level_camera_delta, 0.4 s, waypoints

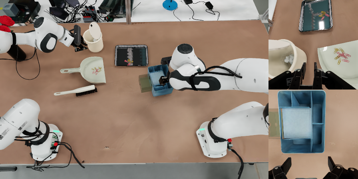R 226 980 484, 0 100 0, 97 0 22, 88. L -346 971 773, 44 87 24, 3 25 -97, 24. Camera 1141, 0 91 41, 100 0 0

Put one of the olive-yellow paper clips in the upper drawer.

R454482371500502499501 L523578437487535544501
